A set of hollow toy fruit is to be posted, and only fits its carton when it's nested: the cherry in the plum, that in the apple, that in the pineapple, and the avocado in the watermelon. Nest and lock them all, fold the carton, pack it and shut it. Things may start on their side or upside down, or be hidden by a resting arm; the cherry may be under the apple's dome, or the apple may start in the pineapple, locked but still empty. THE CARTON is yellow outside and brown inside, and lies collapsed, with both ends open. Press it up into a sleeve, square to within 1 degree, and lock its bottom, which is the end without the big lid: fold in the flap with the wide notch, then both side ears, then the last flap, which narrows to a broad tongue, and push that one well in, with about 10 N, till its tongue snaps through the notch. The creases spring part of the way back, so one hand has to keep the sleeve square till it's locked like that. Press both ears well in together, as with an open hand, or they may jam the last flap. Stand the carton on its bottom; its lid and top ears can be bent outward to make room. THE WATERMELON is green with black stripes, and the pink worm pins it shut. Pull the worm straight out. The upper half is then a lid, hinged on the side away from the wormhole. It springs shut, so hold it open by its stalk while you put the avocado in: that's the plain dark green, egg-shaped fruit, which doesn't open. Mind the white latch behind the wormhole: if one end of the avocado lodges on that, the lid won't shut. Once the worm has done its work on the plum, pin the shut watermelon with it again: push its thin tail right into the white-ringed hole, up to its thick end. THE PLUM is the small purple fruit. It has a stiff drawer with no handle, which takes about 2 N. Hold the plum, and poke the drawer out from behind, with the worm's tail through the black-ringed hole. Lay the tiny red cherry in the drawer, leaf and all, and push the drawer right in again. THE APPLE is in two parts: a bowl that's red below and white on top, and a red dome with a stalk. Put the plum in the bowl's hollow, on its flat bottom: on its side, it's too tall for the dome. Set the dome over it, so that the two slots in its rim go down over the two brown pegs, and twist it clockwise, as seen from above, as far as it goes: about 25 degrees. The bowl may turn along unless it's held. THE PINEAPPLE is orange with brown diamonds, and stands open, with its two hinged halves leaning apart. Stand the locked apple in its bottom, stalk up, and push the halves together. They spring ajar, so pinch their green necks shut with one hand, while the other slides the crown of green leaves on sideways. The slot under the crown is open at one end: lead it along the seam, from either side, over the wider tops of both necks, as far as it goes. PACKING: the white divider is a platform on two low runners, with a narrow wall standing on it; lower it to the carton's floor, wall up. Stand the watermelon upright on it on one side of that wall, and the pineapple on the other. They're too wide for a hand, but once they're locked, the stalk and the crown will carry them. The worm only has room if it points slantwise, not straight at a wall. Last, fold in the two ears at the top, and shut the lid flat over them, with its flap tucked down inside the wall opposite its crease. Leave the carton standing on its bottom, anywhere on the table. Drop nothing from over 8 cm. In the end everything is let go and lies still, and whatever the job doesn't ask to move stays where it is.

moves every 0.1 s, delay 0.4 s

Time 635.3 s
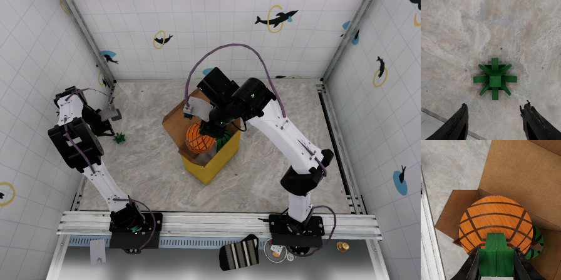C559 R493650351453585522526490596027 L387713391523596512550499413045

R524509477496500499490
R524511476496501499490
R524513477496504499490
R524515477496507500490
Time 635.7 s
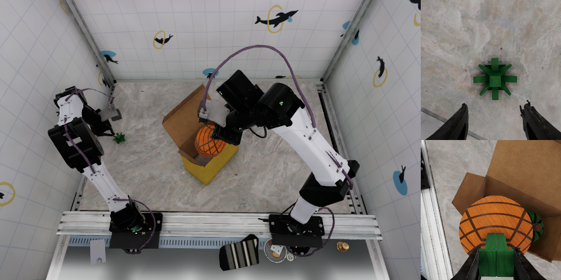C559 R504645343451584523526490596027 L387713391523596512550499413045

R508524479495508497490
R490533480494507494490
R481528491495506494490
R474532497494507493490
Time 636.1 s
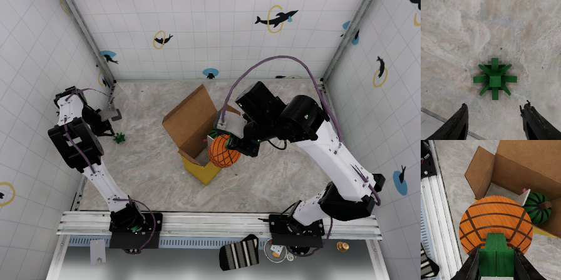C559 R514646334451585522528491596027 L387713391523596512550499413045

R469534501495508493490
R471534504496507493490
R467539500495506491490
R466540498495507491490
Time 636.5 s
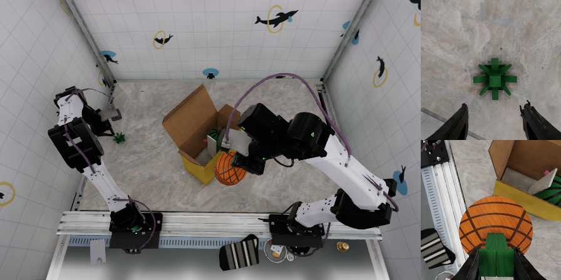C559 R517652324455588516528497596027 L387713391523596512550499413045

R470535499497506492490
R466537500497507493490
R463537502498508494490
R465534503499507494490
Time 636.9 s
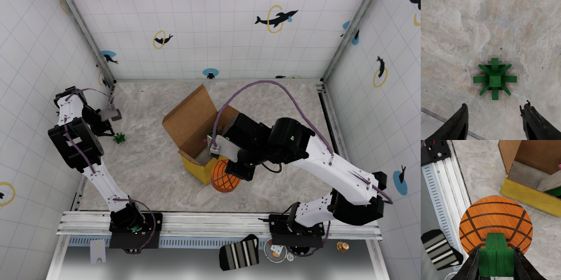C559 R512658322460591513531500595027 L387713391523596512550499413045

R463539501499507495490
R463543499500508495490
R471537500501507495490
R469539500501507495490
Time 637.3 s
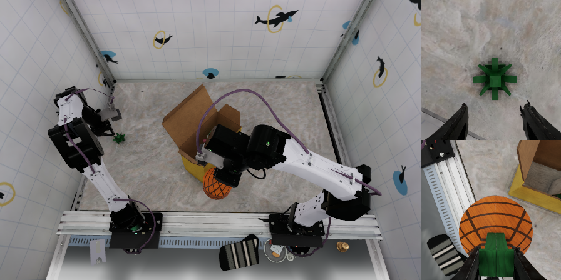C559 R503665318465593510534502594027 L387713391523596512550499413045

R467542500501507495490
R474537502502506495490
R471541502501506494490
R470542503501506493490
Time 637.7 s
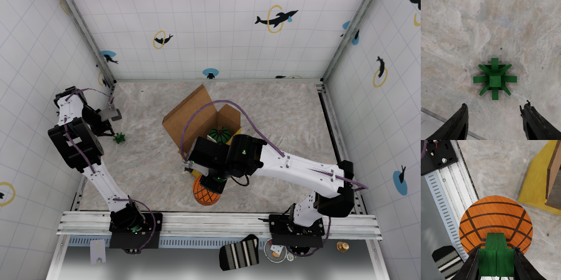C559 R494672316467594509537504593027 L387713391523596512550499413045

R465542507502506493490
R461540509502506493490
R459531514503507495490
R458523518503507498490
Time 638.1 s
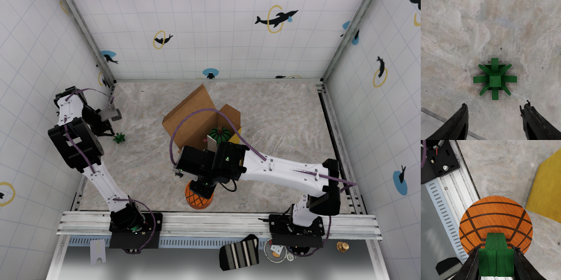C559 R487679315468594510540504592027 L387713391523596512550499413045

R459522519503507498490
R461525520503507497490
R464527519503506495490
R468529520503506495490
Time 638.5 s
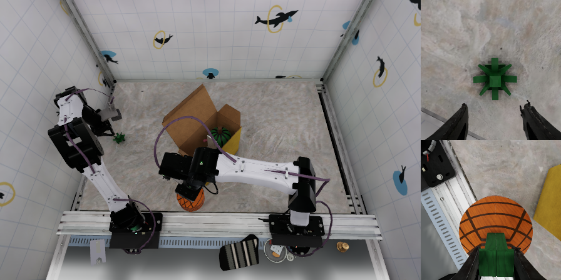C559 R476688316474596509543503590027 L387713391523596512550499413045

R477529520503505494490
R484529520502505493490
R494526517502504493490
R495526516502504493490
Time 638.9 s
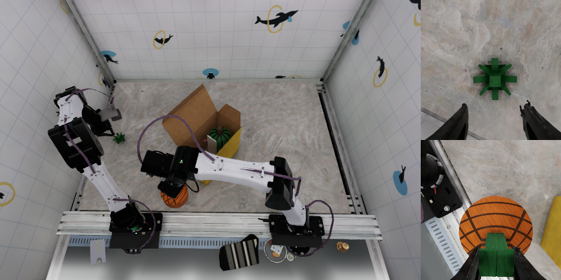C559 R462690319470595511545504589027 L387713391523596512550499413045

R495526514502503494490
R493526513503503495490
R496529511503503494490
R498530510503503495490
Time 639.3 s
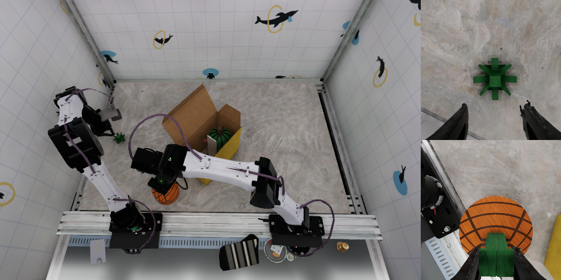C559 R455693323469594512547505588027 L387713391523596512550499413045

R498528510503503495490
R500531510502503494490
R503532509502503493490
R505534508502503492490
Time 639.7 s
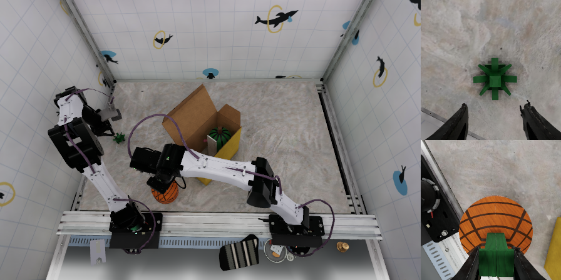C559 R454695324469594512547504588027 L387713391523596512550499413045

R506535508502502492490
R505530508502502493490
R503526508502502494490
R502522508502503495490
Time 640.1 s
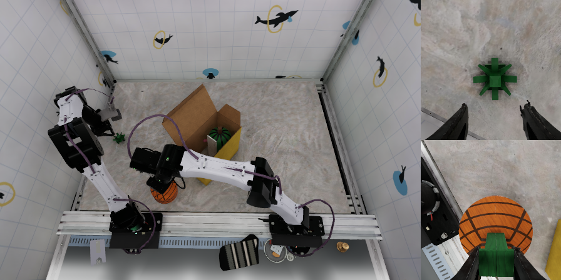C559 R453696324469594512547504588027 L387713391523596512550499413045

R502521508502503495490
R503521508502503495490
R503521508502502494490
R503521508502502494490
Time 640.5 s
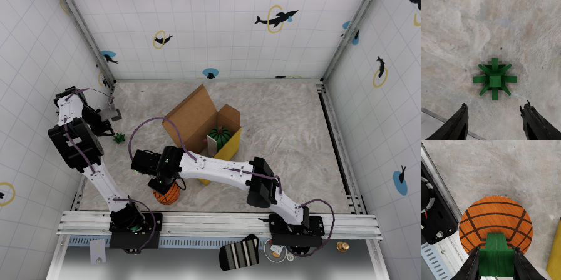C559 R454699324471595511548504588027 L387713391523596512550499413045

R503519506502502495490
R503513504501501496490
R502505501
R502505501
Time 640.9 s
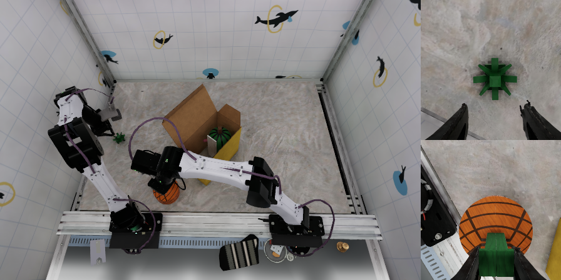C559 R454700325472595512548503588027 L387713391523596512550499413045

R502504501
R502504501
R502504501
R502504501
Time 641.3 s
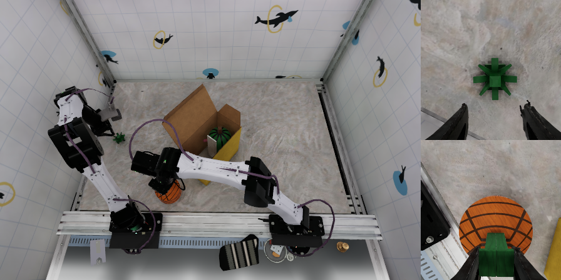C559 R454703326474596513549501587027 L387713391523596512550499413045

R502504501
R502504501
R502504501
R502504501
R502504500
R502503500
R502503500
R502503500
R501502500501500499514
R500501501501500499508
R500501500500500499514
R499495495498499501507
R499490494497499502505
R499487493497499503500
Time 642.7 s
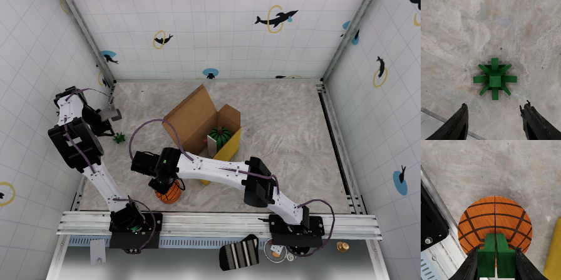C559 R454704327475596515549499587033 L387713391523596512550499413045

R499487493496499503500
R499487493496499503500
R499487493496499503511
R499490493496499503511
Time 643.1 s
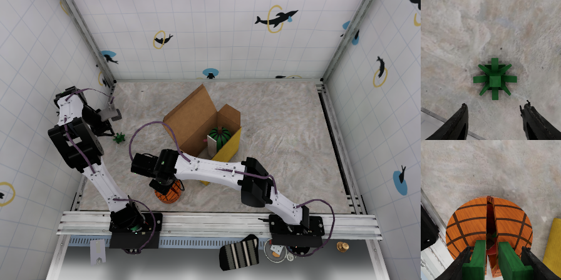C559 R454706328478596517550496586043 L387713391523596512550499413045

R500493493497499502505
R501493494497499502500
R501493496
R501493497
R501493498500500501510
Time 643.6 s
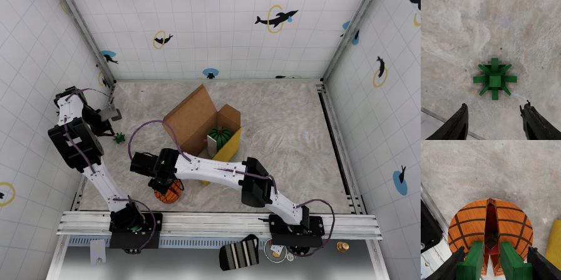C559 R453705328477596517550497587054 L387713391523596512550499413045

R501494499500500501510
R501494500501500501506
R500496500
hold
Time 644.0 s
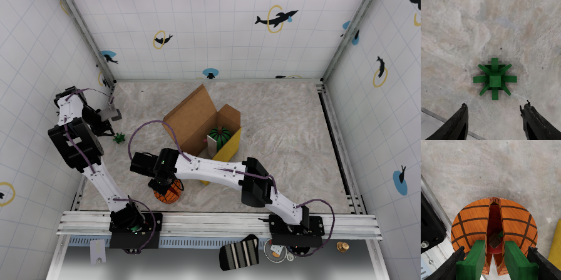C559 R453705327476596514549499587056 L387713391523596512550499413045

R501503500
R501504500
R501504500
R501504501
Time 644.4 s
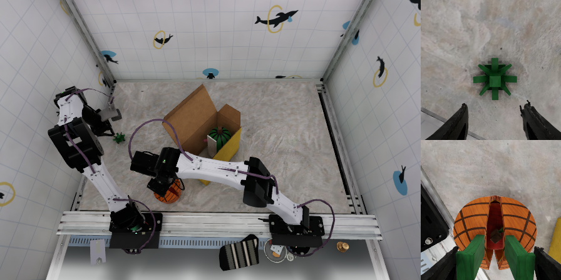C559 R454703326475596514549500587063 L387713391523596512550499413045

R501503501
R500502501
hold
hold
R500501502
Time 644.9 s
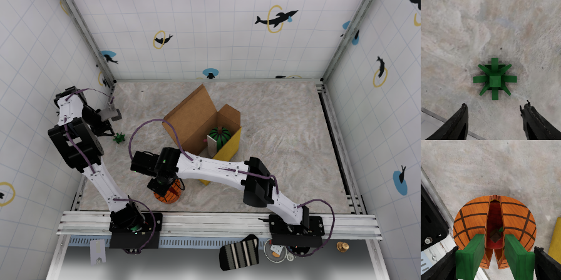C559 R454703326475596514549500587063 L387713391523596512550499413045

R500501502
hold
R499501500504500507506 L500505503501500501500
R497501500508500513506 L499511506502500502500
R494498500511500520506 L500516507
R482485502514500529500 L499518508503500502500
R476482503515500532500 L500518508502500502500
R474482504515500534500 L501519508
R473482505516500534500 L501520508
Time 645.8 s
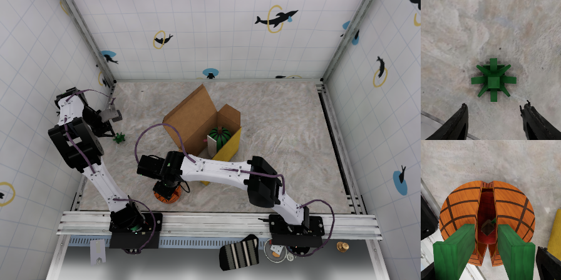C559 R459708326476596516550497587070 L387715390523596512550498413045

R474482505516500533500 L501521508
R473478505516499533500 L502521505501499501500
R474475505515499532500 L502519504500499500500
R476475505513499528500 L502515503
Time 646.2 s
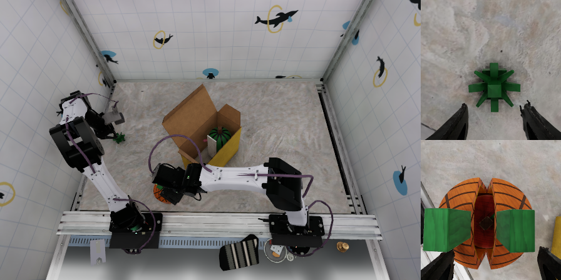C559 R461710325458586527550497587072 L388720391523596512549499413045

R479476505514499528500 L500509504
R482478504515500529500 L500506504
R486479503516500530500 L500503504
R487479503517500530500 L500503504
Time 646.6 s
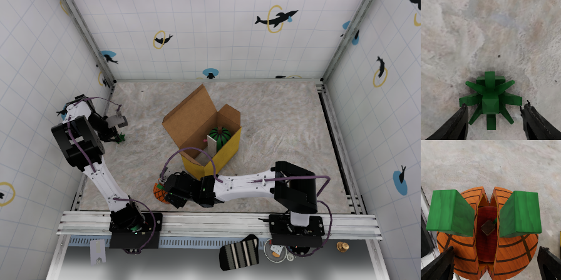C559 R460711325442573535550498586072 L389725391524596511549498413045

R488479503517500530500 L501503503
R488479502517500531500 L501503503
R489482501517500531500 L501503503
R492483501517500530500 L500502502
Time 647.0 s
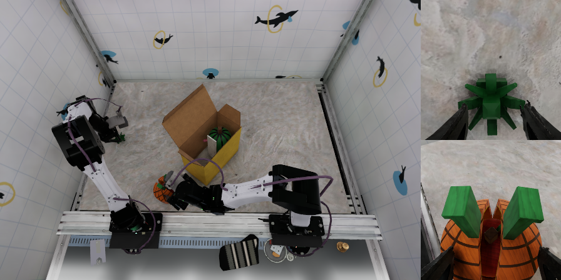C559 R459711325427553543550499587072 L389727391524596511549498413045

R494483501513500523500
R496483501509500516500
R497483502506501511500
R496486501504500508500
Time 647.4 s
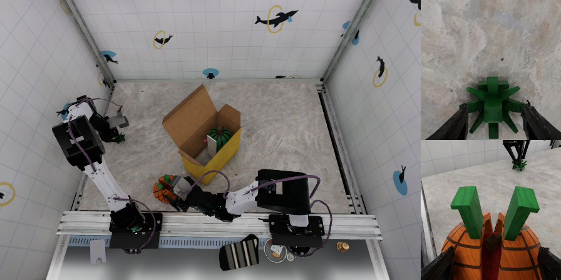C559 R458711325417529548550499587072 L390727391523596512550499413045

R497493500503500505500
R497496499503500504500
R497497499502500503500
R497497499502499503500
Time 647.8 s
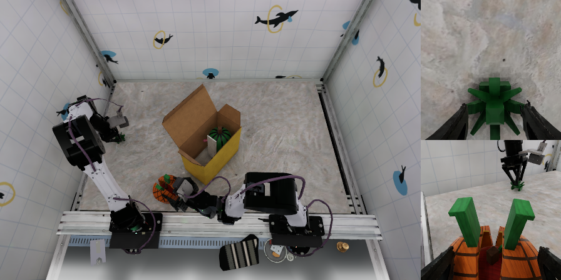C559 R457708325414514550550499587072 L390728392523596512550499413045

R498495499
R498496498
R498498498
R498500499
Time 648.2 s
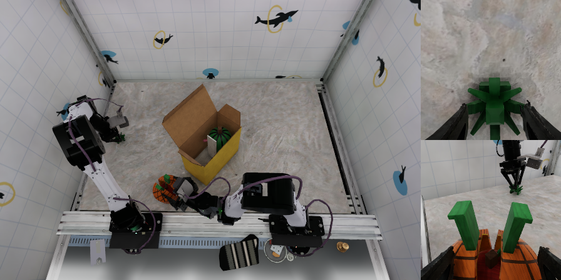C559 R457708325414512550551498586072 L390728392523596512550499413045

R499502499
R499501499
R499501499
R499500499
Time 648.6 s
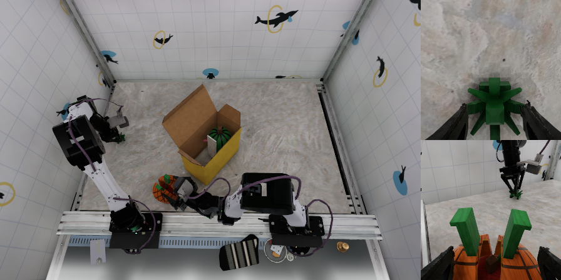C559 R457706326414509550551499586072 L390728392523596512550499413045

R499500499
R498502502499503499495 L500500500500500500478
R497504504499506499495 L500500500500500500478
R496504504499506499500 L500500500500500500488
R496505504499506498494 L500500500500500500476
R495504503499506498494 L500500500500500500476
R494504503499505499500 L500500500500500500488
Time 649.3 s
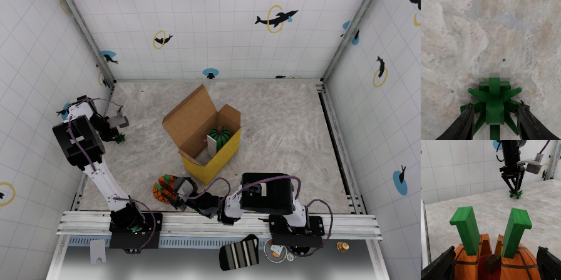C559 R457706326414509550551498586070 L390728392523596512550499413036

R496505502499505498500 L500500500500500500488
R500507503499504498500 L500500500500500500488
R502505504499504498500
R501505504499504498500
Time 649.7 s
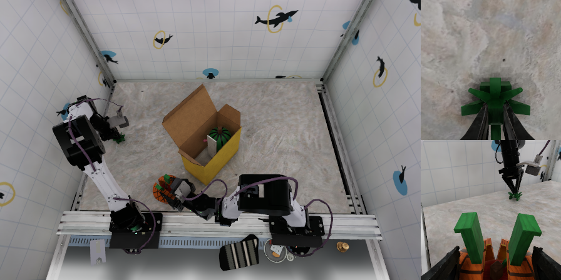C559 R454706325415508553553499585062 L390728392523596512550499413013

R501504504499503498500
R501504504499503498500
R501504503499503498500
R501503502
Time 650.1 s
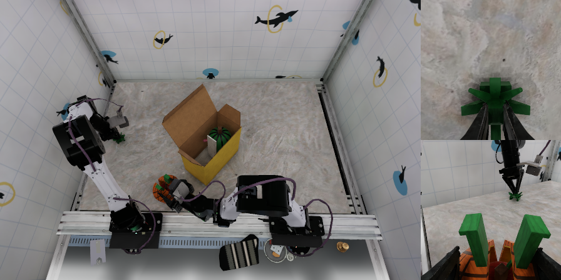C559 R453706325416508553553498585062 L390728392523596512550499413013

R501502501
hold
hold
hold
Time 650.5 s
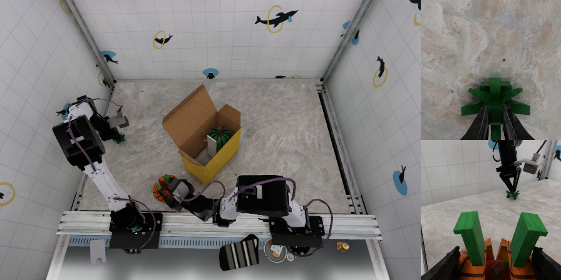C559 R454707326417509555555498583062 L390728392523596512550499413013

R500500500500500500479 L501493497498500500490
R500500500500500500479 L503487494497501499490
R500500500500499500489 L503486494497501499490
R499500500500499500479 L502481495
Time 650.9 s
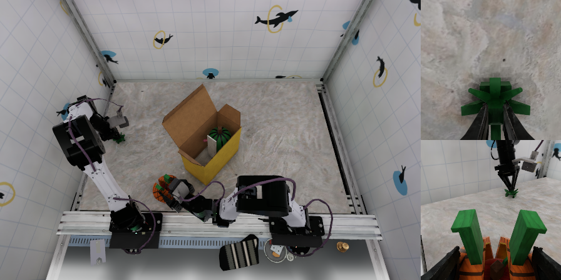C559 R454707326418510556556498583062 L390728392523596512550499413013

R499500500500499500479 L500478498
R500500500500499500489 L500476500
R501503500500499499479 L499477501
R501503500500499499479 L498477502502501501490
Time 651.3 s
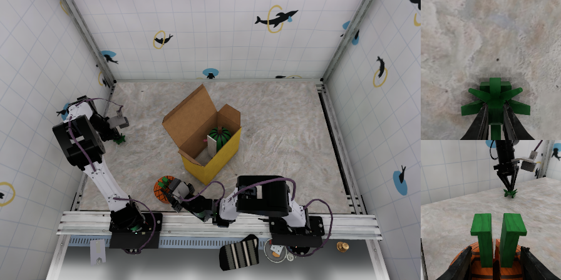C559 R454707326418510556556498583037 L390727390524596510550496413013

R501504499500499498483 L498477503502501502490
R501504499500499498483 L498478503503501502490
R501504499500499498483 L497476504503501502490
R501504499 L498478503503501502490
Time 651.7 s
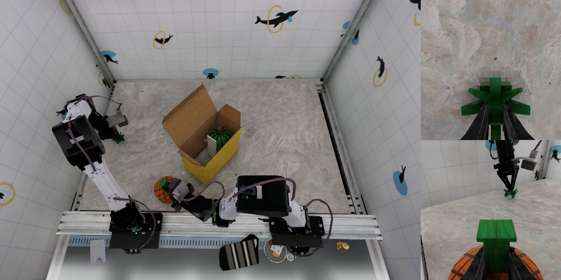C559 R454706326418508556557499582018 L390724390525596509550495413013

R501503499 L498480503503501502490
R501503499 L499482501503501502490
R501503499 L499483501502501502490
R501503498 L499483501502501502490
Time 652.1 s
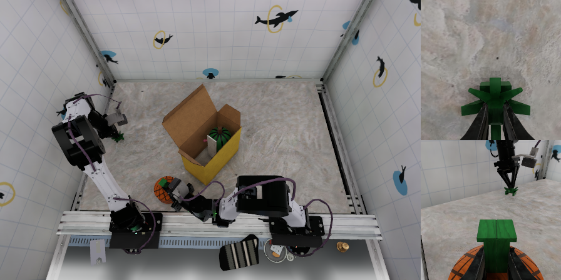C559 R454706326418508556557499582018 L390723391525596509550496413013

R501503498 L499483501502501502490
R501503498 L499484502503501502490
R501503499 L499486501503500502490
R501503499 L499489501
R501503499 L499493501
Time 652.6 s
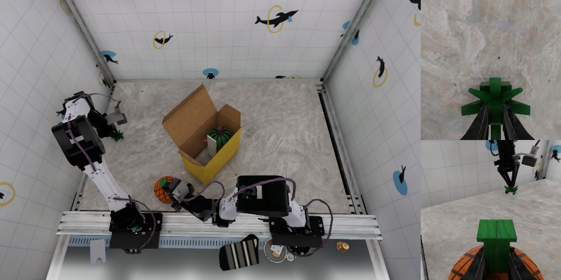C559 R454706326418508556557499582018 L390722391525596509550496413013

R501503499
R501503500
R501502500
hold
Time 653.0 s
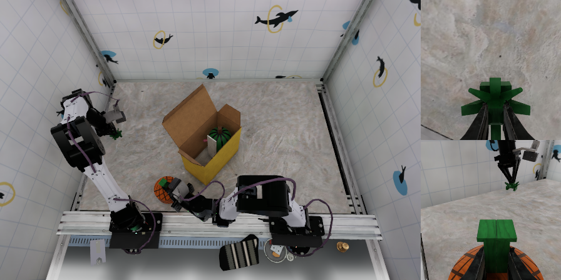C559 R454706326418508556556499583018 L389718392523597512550499413013

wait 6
L510496490500498500490
L519491480500496500490
L528487470500493500490
L521489479501494500490
L519490481501492501490
L520494479500491500490
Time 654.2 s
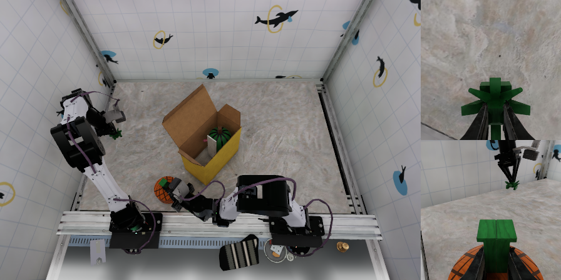C559 R454706326417508556556499583018 L390718391523597512550499413013

L527494471499490500490
L520494480500492500490
L518492481501491500490
L520494478500490500490
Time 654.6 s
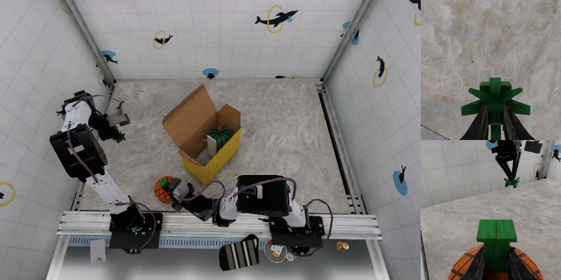C559 R454706326417508556556499583018 L398712382522597513553499415013

L526494469499489499490
L520495478500491500490
L519494478499491500490
L522496474497490499490
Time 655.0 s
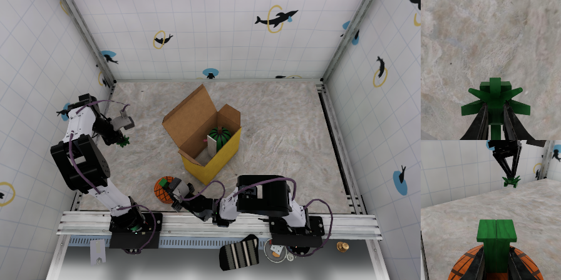C559 R454706326417508556556499583018 L404708376521597515557500418013

L528496466496489499490
L521497472496491499490
L520497471496490499490
L521498470495489498490
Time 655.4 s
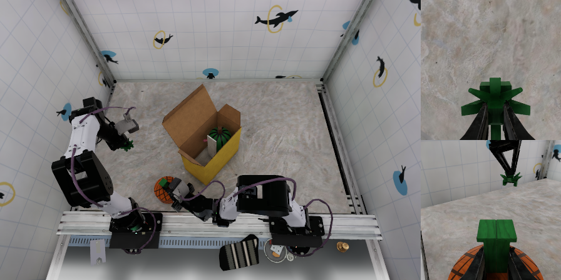C559 R454706326417508556556499583018 L412703368519597518563502422013

L527497463495488498490
L520498471496490499490
L519498471495489499490
L520500470494488499490
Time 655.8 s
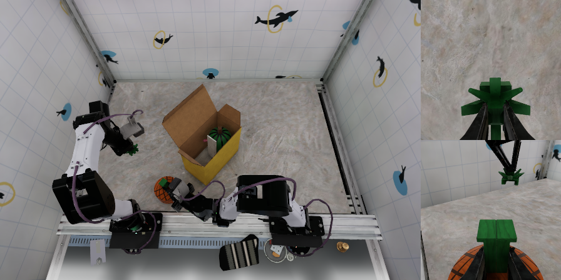C559 R454706326417508556556499583018 L420699361518596520567503426013

L525498464494488499490
L517500471495489499490
L515499472495486500490
L514502473494484500490
